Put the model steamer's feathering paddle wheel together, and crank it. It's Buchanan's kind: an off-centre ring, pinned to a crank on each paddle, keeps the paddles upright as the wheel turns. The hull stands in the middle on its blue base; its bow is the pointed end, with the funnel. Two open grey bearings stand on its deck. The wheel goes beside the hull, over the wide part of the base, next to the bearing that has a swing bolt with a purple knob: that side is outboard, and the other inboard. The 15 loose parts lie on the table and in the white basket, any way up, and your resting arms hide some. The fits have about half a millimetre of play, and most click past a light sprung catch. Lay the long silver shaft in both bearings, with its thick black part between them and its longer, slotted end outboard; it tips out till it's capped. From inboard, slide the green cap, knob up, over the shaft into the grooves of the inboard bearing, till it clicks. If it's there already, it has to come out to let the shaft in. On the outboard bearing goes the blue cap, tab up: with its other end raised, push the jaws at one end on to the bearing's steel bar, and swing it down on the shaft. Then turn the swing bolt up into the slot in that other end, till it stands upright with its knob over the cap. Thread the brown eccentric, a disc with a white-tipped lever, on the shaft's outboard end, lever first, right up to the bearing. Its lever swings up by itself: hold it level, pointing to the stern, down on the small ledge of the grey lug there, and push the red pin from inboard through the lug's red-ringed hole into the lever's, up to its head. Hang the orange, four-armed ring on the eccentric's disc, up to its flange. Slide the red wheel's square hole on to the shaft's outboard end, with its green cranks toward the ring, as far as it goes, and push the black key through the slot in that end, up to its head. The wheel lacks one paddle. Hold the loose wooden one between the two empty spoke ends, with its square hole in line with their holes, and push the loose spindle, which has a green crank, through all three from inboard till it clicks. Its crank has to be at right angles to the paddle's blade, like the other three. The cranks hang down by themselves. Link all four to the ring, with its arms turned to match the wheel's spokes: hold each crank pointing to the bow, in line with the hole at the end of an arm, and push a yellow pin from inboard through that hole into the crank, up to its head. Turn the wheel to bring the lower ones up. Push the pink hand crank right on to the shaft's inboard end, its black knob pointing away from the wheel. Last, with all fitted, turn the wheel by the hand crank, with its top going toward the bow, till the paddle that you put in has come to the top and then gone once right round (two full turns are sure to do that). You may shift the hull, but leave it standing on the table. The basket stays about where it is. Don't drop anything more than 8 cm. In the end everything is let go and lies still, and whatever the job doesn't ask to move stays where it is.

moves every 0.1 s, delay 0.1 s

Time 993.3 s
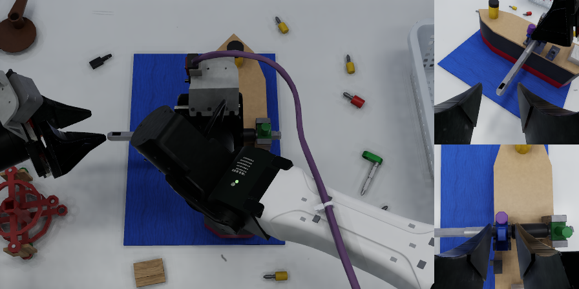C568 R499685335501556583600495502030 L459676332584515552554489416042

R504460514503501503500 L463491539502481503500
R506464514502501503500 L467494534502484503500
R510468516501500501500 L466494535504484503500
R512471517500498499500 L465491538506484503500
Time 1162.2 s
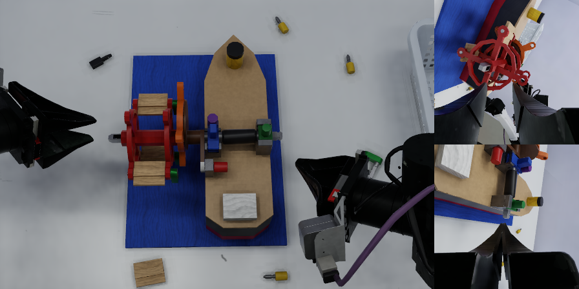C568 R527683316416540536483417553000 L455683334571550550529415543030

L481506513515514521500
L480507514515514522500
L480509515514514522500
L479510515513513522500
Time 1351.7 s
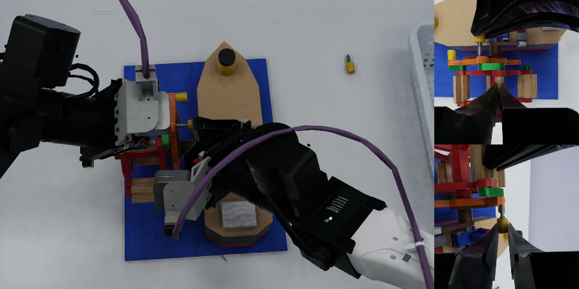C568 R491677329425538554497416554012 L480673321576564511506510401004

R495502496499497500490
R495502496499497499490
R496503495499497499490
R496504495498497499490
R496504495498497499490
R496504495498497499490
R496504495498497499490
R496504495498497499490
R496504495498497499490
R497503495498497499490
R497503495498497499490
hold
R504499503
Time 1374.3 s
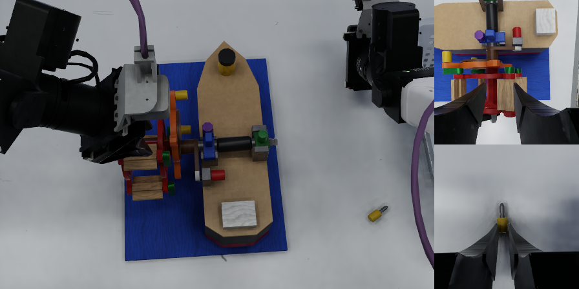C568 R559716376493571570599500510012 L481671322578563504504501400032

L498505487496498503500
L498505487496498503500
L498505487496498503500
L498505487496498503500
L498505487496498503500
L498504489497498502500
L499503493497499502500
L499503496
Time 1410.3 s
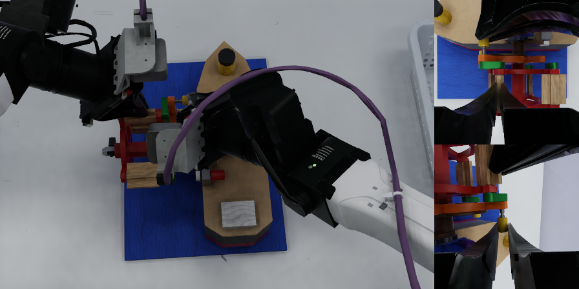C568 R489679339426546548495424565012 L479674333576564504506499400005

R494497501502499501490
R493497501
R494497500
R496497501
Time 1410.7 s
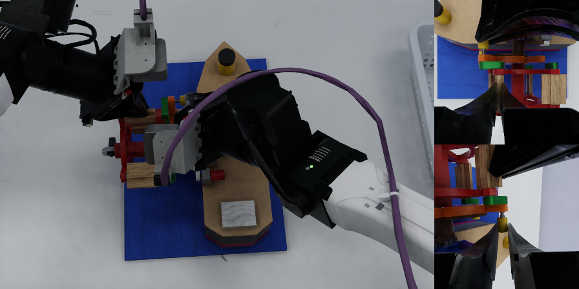C568 R488679339425545549496424564012 L479674333576565504506499400005

R497498501
R497498501
R497497501
R497497501
R497497501
R497497501
R497497501
R497498501
R497497501
R498497501
R498497500
R496497500502498500490
R495497500502497500490
R494497500503497500490 L500500500500500500514
R493497500503498500490 L500500500500500500512
R492497500504498500490 L501500500500500500510
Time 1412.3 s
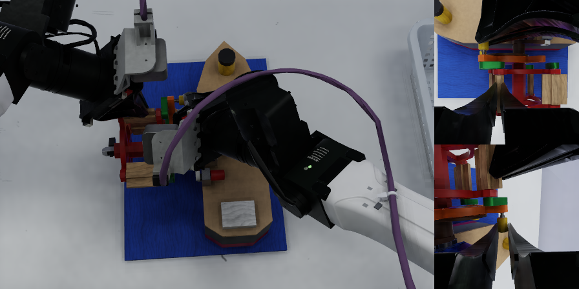C568 R488680339425545549496423564012 L479674334576565504506499400010

R493497500504498500490
R495496500503498500490
R496496500503499500490
R496496500503498500490
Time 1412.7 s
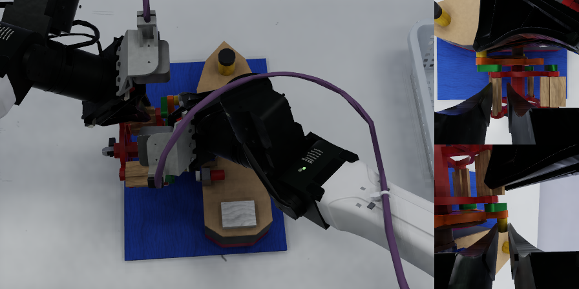C568 R486680339425544549496422563012 L480674333576565503505499400016

R496496499503498500490
R496496499503498500490
R496495499503498500490
R496495499503498500490
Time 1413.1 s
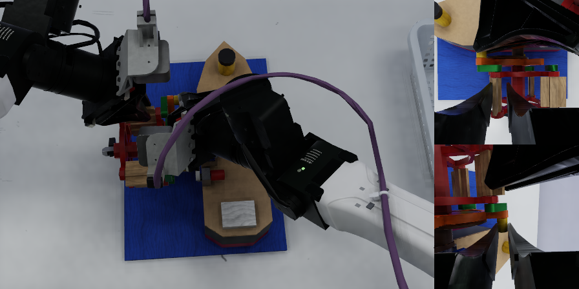C568 R486680339425544550496422563012 L480674333576565504505499400016

R496495499503498500490
R496495499503498500490
R496495499502498500490
R496495499502497500490
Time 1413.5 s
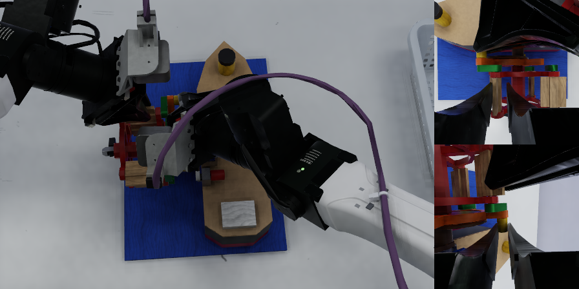C568 R486680339426544550496422563012 L480674333576565504505499400016

R496495499502497500490
R496495499502497500490
R496495499502497500490
R496496499502497500490
R496496499502497500490
R496496499502498500490
R498498499
R500500499500500500490
R499500499500500500514
R499500499500500500514
R499500499500499500513
hold
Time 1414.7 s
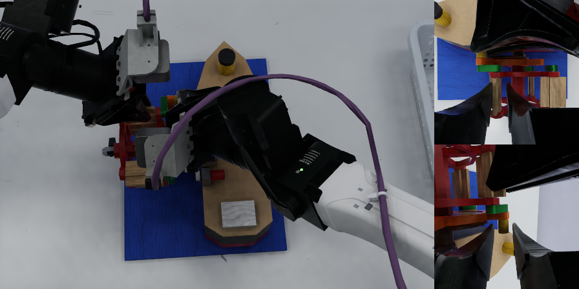C568 R486680339425544550495422562024 L480674333576565504506499400016

R502498501
R502498501
R502498500
R509495499
R517491497
R523487495
R529483492
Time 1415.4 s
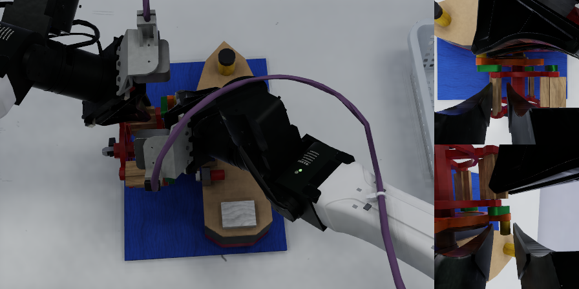C568 R485680339425544549495422563025 L480674333576565504506499400016

R533482491 L496505504500500500517
R532486490 L494510509499499500517
R528493488498502498500 L494513514499499500513
R525500487497503497500 L496515516
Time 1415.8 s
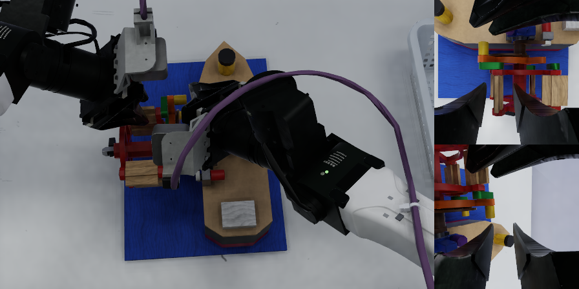C568 R491672338424540551498420561025 L479675334576565504507498400032

R525502485495507498500 L500516517
R527501485494512500500 L502513517503502499500
R532500484493518503505 L502510518505503499500
R534500483492523505505 L502510519506503498500
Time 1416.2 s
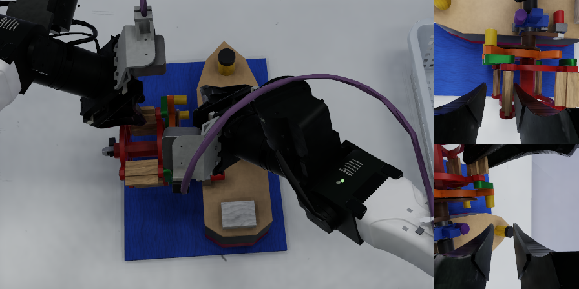C568 R495670335426540554503422562026 L477681337575566502509494401032

R537503483490526506500 L502509518505502498500
R540505486490529507500 L502508516505502499500
R543510488489530507500 L501505513505502499500
R545514488489531508500 L501503510505502499500
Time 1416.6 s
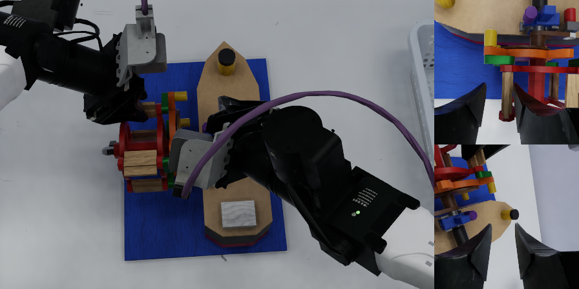C568 R500669331434538564519426564029 L478684340575566502508494401032

R546516489489531508500 L502492506505502499500
R547517489489532508500 L504483504505502499500
R547518490490532509500 L503474503505502500500
R548519490491532509500 L503466502505502500500
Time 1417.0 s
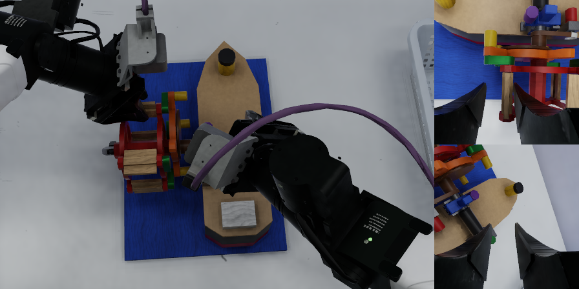C568 R508671327448539576541434562029 L478683340576566502508494401032

R549522489491532509500 L503462501505502500500
R549522489492532508500 L503463500505502500500
R547522490493531508500 L503467497504502500500
R544521491494528507500 L503473494504502500500
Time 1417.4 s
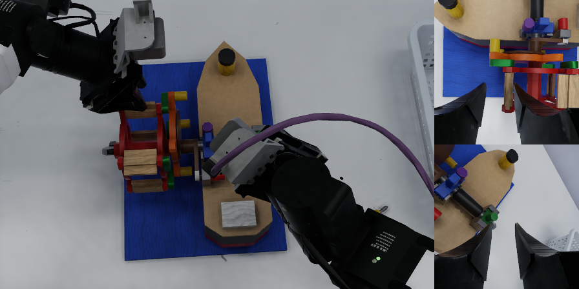C568 R517674325464540584562443554029 L478676341576565503508495400032

R541520491495525505500 L503478491503502500500
R534515493496519503500 L503482492503502500500
R531513493497516502500 L504482492503502500500
R529513493497515501500 L505483493504502500500
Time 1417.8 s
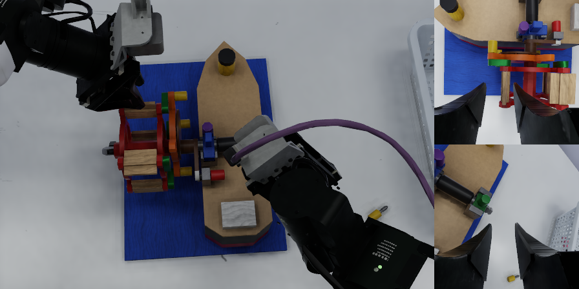C568 R523678324477541588575450543029 L478673339576565503508495400032

R529513493497514500500 L505483493504502500500
R528514492498513500500 L505482493505502500500
R527514492498513499500 L504483493504502500500
R527514492498512499500 L504484493504501500500
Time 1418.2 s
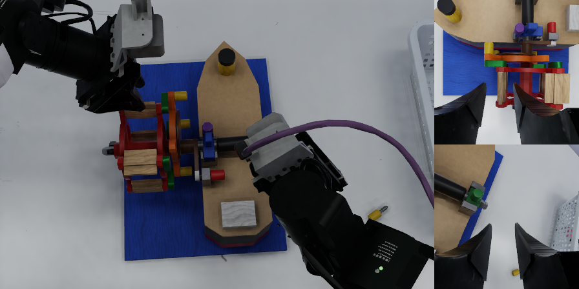C568 R527680323484542589581454536029 L478671338576565502507495400032

R526512493498512499500 L503486493503501500500
R524510494498510498500 L503487494504501500500
R522509494499508497500 L503489495503501500500
R520508495499506497500 L503491495
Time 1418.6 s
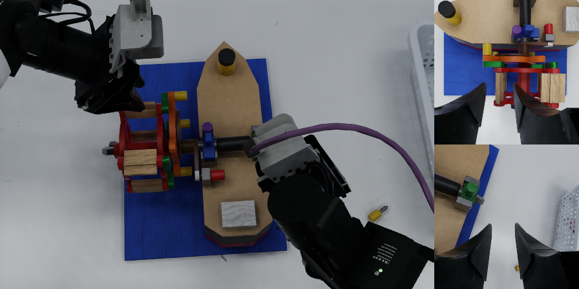C568 R528680322488542590584456532029 L478670337576565503507496400032

R519508495499505496500 L503493496
R519508495499505496500 L503493496
R519508495499505496500 L503493496
R519508495499505496500 L503493496
R519508495499504496500 L503493496
R519508495499504496500 L503493496
R519508495499504496500 L502493496
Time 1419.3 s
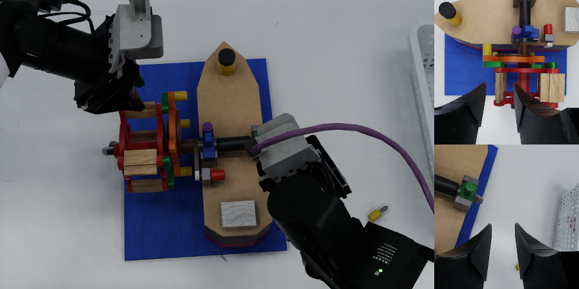C568 R529681322488542590584456532029 L478669337576565503507497400032

R518507495499504496500 L501494498
R518507495499504496500 L500496500
R518507495499504496500
R518507495499504496500
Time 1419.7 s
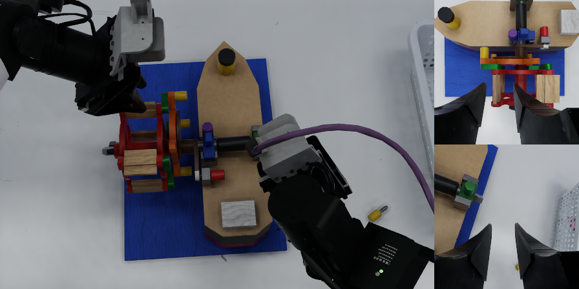C568 R529681322488542590584456532029 L479668336576564503506498400032

R518507495499504496500
R518507495499504496500
R516506496499504496500 L500499502
R512505498500504497500 L500499502
R507503500500503498500 L500499502
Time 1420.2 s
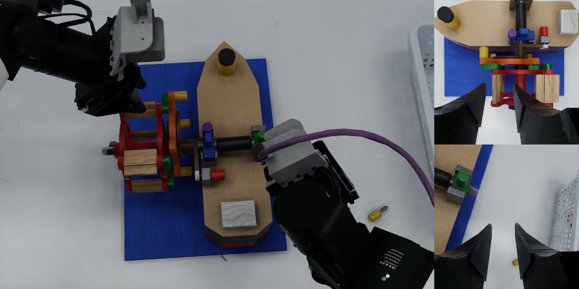C568 R532682321491543590584454530029 L479668336576565503506497400032

R504503500 L500499502
R503502501
R502501501 L500499502
R502502501
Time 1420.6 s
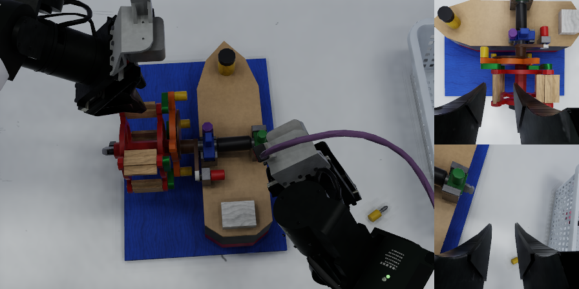C568 R533682321492543590584454529029 L479668336576565503506498400032

R502502501
R502502501
R502501501
R502501501
R501502500
R501502500
R501502500
R502502501
R511508498499508502500 L501498491
R520514496498515504500 L502496481
R528519494497522506500 L503496472
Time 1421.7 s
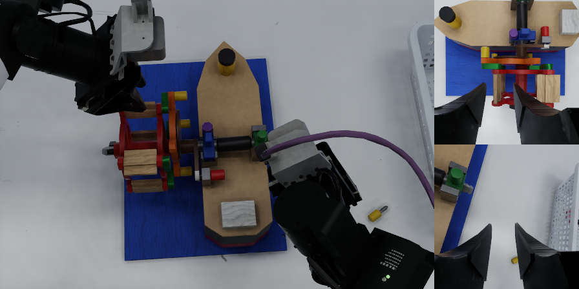C568 R534683320494543590585455527029 L479667336576565504506498400032

R533521493497526508500 L502498465
R533521493497528509500 L503505466
R534524492497529508500 L503513470
R534525492497529508500 L502520480
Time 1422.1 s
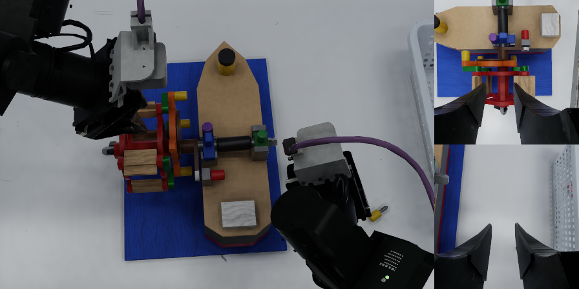C568 R541687318509546589593464509029 L480664325576564503505500400032

R533525491497529507500 L500524488
R531522491497529508500 L500521496
R530520491496529508500 L500518500
R526516491496529509500 L500512501
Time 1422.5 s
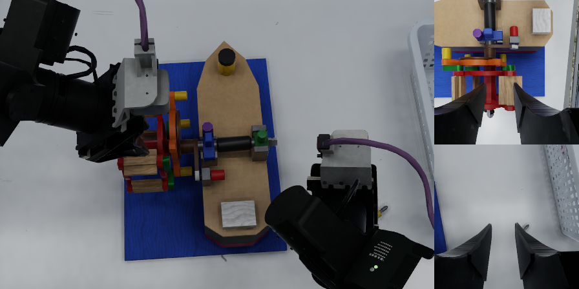C568 R549695315527551582595471486029 L480669321576565503506498400032

R521511492497529510500 L500509500
R516507493498528511500 L499508499
R515507492498527510500 L499508498
R513507491497525510500 L499508497
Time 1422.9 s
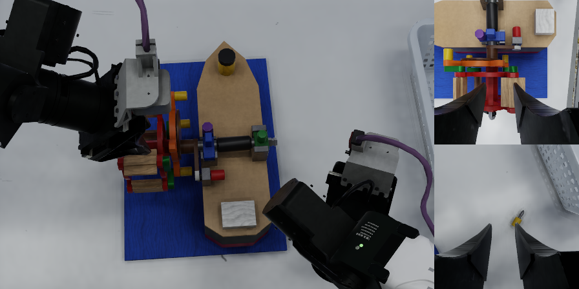C568 R555699313542556571591481462029 L481670322576565504506499400032

R511507490496524509500 L498508497
R508507489495522509500 L498508497
R507506489495521508500 L498508497
R506505489495520507500 L498508497
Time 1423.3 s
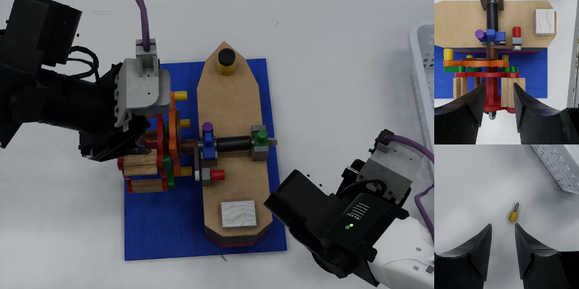C568 R558701311551562560580490442029 L481670322576565504506499400032

R506505489495519506500 L498508497
R505504490495517505500 L499507497
R505504490495516505500 L499504499
R505503491495514504500
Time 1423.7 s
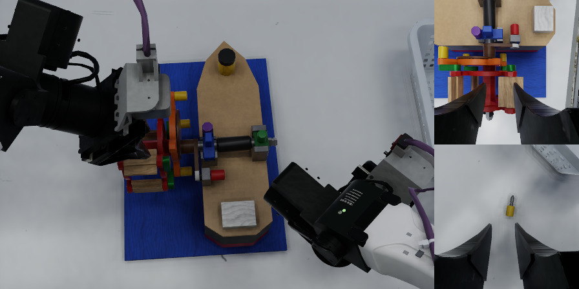C568 R559703309555566550571495429029 L480672321576565503506498400032

R504503492495513503500
R503503493495511502500
R503503493495510501500
R504505495495508501500
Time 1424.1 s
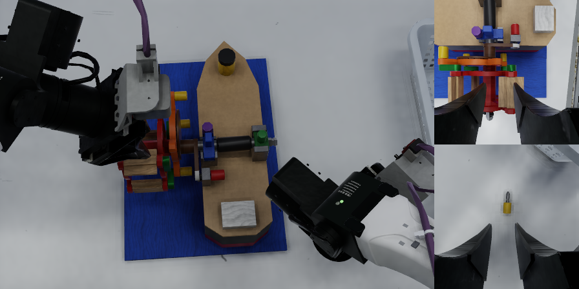C568 R560704308557569545564497423029 L481672321576565503506498400032

R505507496495506500500
R505507497495504499500
R505509498495502498500
R505510498495501498500
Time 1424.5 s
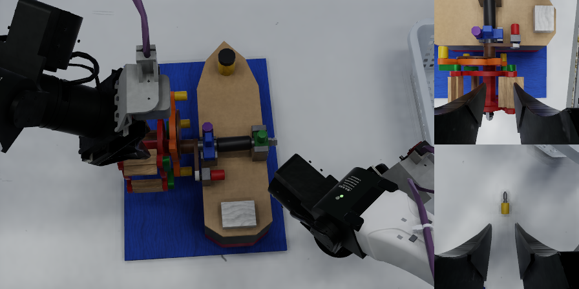C568 R560705307558570542560498420029 L481672321576565504506498400032

R505510498495501498500
R505511497495501498500
R505511496494500497500
R505510495494500497500
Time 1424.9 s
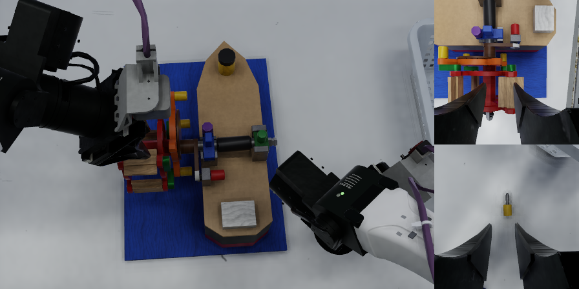C568 R560705309558570542559500419029 L480672321576565504506498400032

R505508494494500497500
R506507494494500497500
R506507494494499497500
R506507494494500497500
R505507493494499497500
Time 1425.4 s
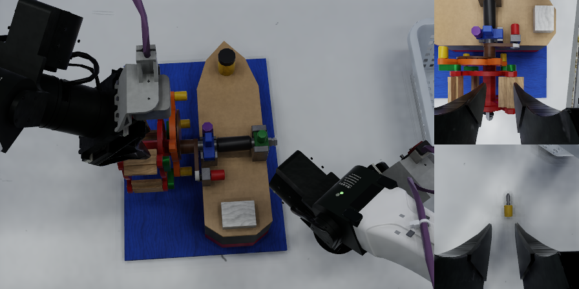C568 R561706309558570542558500419029 L480672321576565504506498400032

R505506494494499497500
R505506494494499497500
R505505494494499497500
R505505493494499497500
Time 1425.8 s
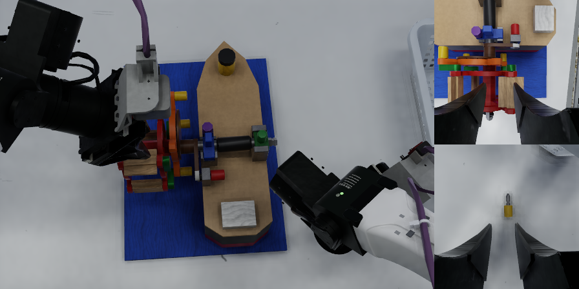C568 R561706309558570542558500419029 L480672321576565504506498400032

R505505493494499497500
R505505493494499497500
R505505493494499497500
R505505493494499497500
R505505494494499497500
R505504495495499497500
R504503496496500497500
R504502496497500497500
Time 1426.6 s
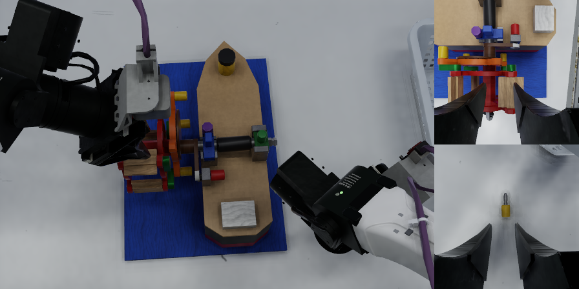C568 R561707308558571540559498419029 L480672321576565504506498400032

R503501497497500498500
R503501497497500498500
R503500497498500498500
R503500497498500498500
R503500497
R503500497
R503500497
R503500497
R503500497
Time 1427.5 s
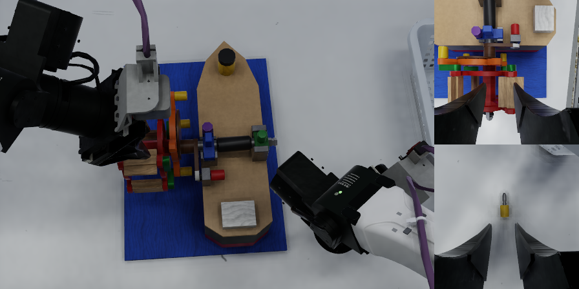C568 R561708308559571539559496419029 L480672321576565504506498400032

R502500498
hold
hold
hold
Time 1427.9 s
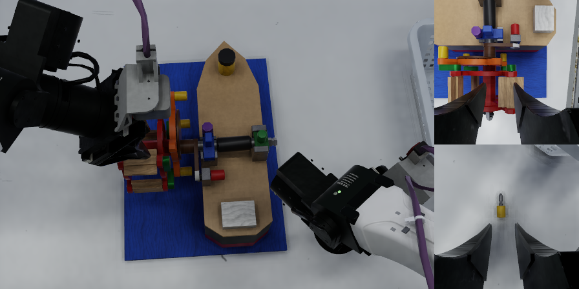C568 R562708307560571538559494419029 L480672321576565504506498400032

hold
R501504501 L500502497
R502508502499500500500 L500504494
R503512503 L501506493
R503515505 L502507494
R501515507500500501500 L503507497
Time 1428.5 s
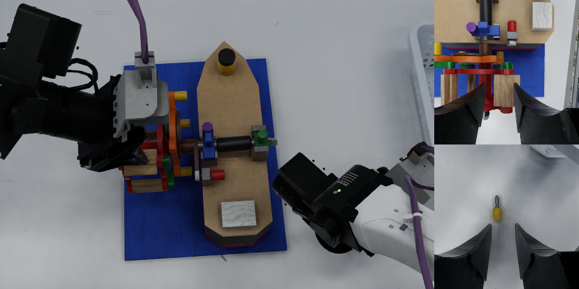C568 R563710306561570536558491419029 L480673319576565503507497400032

R500515508 L503509499
R499515509 L504510500
R499515508501499502500 L504510501
R498511508 L504507501
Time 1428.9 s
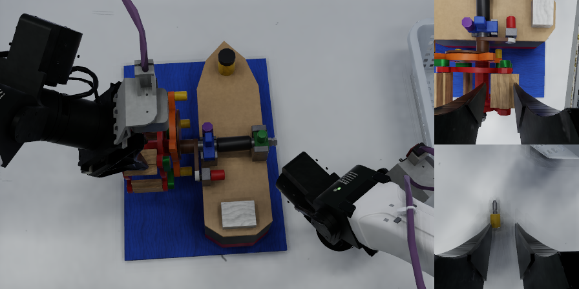C568 R565714307562570535558489419029 L479677319576565504507497400032

R497507507 L504506501
R496504506502500502500 L504506501
R496502505502500502500 L504506501
R496502504 L503507501
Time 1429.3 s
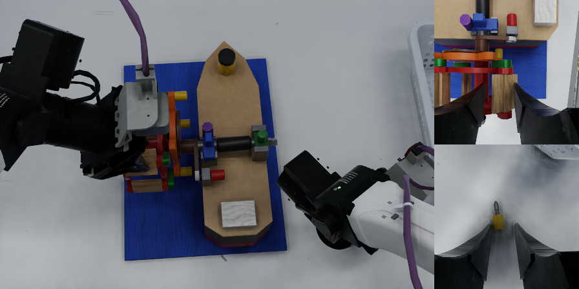C568 R565716308562571534558488419029 L480679319576565504507498400032

R496502504503500502500 L502507502
R496502505503500502500 L502507502
R496502505503500502500 L502505502
R496502504503500502500 L503504502
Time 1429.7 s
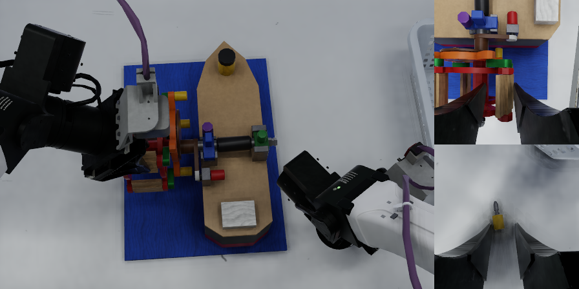C568 R565716308562570534558488419029 L480680319576565504507498400032

R496502504503500502500 L503503502
R496502505503500502500 L503503502
R496502505503500502500 L502503502
R496502504503500502500 L502503502
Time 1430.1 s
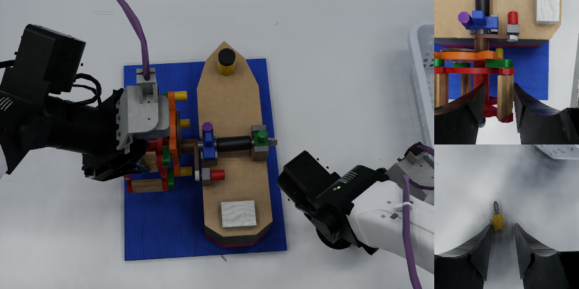C568 R565716308562570534558488419029 L480680319576565504507498400032

R496502505503500502500 L502502502
R496502504503500502500 L502503502
R496502504503500502500 L502503502
R496502505503500502500 L502503502
R496502505503500502500 L502502502
R496502505503500502500 L502502502
R496502504503500502500 L502502502
R496502505503500502500 L502502501
R497502504502500502500 L502502502
R497500505502500502500 L502499506
R497499505503500502500 L503496510
R498499505503500502500 L502493515
R499500505503500502500 L501488520
R499500506503500502500 L500485523503502499500
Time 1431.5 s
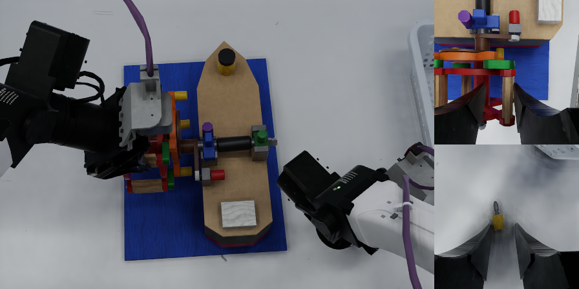C568 R565716308562570534558488419029 L480681321575566503507496400032

R499500506503500502500 L499486524503502499500
R499500506503500502500 L499490523503502499500
R499500506503500502500 L499493521502502499500
R499500506503501502470 L499495520502502499500
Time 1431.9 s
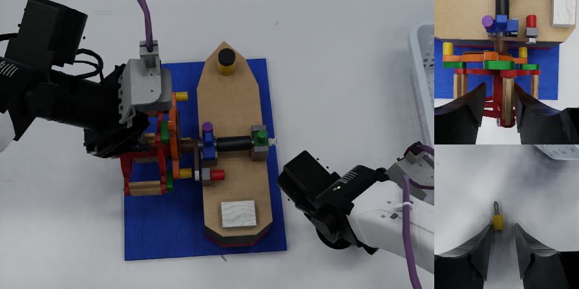C568 R565716308562570535558488420029 L480679327575566504508497400032

R499500505503501502470 L500496519501502499500
R500500505503501502480 L500496515501502498500
R499500504502500502488 L500496513501502498500
R499500504502500502488 L500496511501503498500
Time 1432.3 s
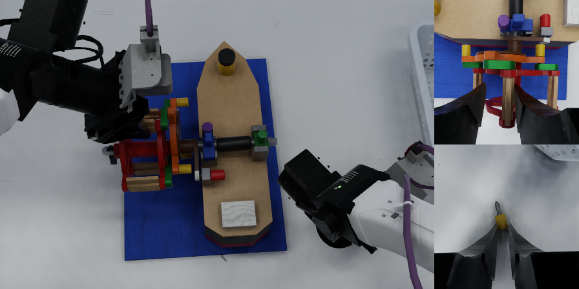C568 R565716308562570535558489419013 L479680332575566504508497400032

R499500504502500502488 L501496512502503498500
R499500504503501502490 L501496512502502498500
R499500504503501502490 L501496511502502498500
R499500504503501502490 L501496511502502498500
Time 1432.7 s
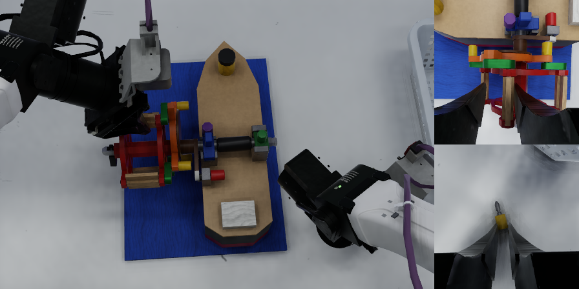C568 R566716308562570535558488420013 L479681334575566504508497400032

R499500503503501502490 L501496511502502498500
R499500503503501502490 L501495509502502498500
R499500504503501502490 L501494506502502498500
R499500504503501502490 L502493505502502498500
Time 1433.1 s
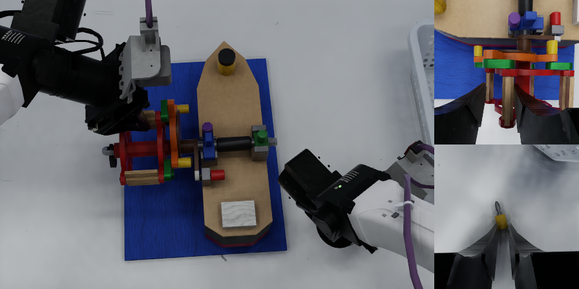C568 R566716308562571535558488420013 L479681335575566503508497400032

R499500503502501502490 L502493505502502498500
R499500503502501502490 L501493505502502498500
R499500503503501502490 L502493505502502498500
R499500503502501502490 L502493505502502498500
R499500503503500502490 L501493505502502498500
R499500503502500502490 L501493505502502498500
R499500503502500502490 L502493505502502498500
R499500503502501502490 L501493505502502498500
R499500503503501502490 L502493505502502498500
R499500501501500501516 L503494501502502498500
